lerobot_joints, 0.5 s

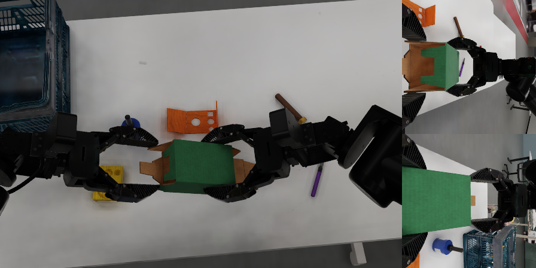R joints -38 -40 70 -75 -33 -12 45, 410 -18 114, 3 91 -41, 100 -3 0, 81. L joints -32 45 -54 -79 30 -8 -59, 413 73 149, -4 -90 -43, -100 4 1, 77. Camera 146 19 905, 39 -4 -92, -11 -99 0
{"right_j1.pos": -38.0, "right_j2.pos": -40.0, "right_j3.pos": 69.8, "right_j4.pos": -75.4, "right_j5.pos": -33.3, "right_j6.pos": -11.6, "right_j7.pos": 45.3, "right_grip.pos": 80, "left_j1.pos": -32.3, "left_j2.pos": 45.3, "left_j3.pos": -54.2, "left_j4.pos": -79.2, "left_j5.pos": 29.7, "left_j6.pos": -7.9, "left_j7.pos": -58.9, "left_grip.pos": 76}

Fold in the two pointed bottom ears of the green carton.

{"right_j1.pos": -38.0, "right_j2.pos": -40.0, "right_j3.pos": 69.8, "right_j4.pos": -75.4, "right_j5.pos": -33.3, "right_j6.pos": -11.6, "right_j7.pos": 45.3, "right_grip.pos": 65, "left_j1.pos": -32.3, "left_j2.pos": 45.3, "left_j3.pos": -54.2, "left_j4.pos": -79.3, "left_j5.pos": 29.7, "left_j6.pos": -7.8, "left_j7.pos": -58.7, "left_grip.pos": 42}
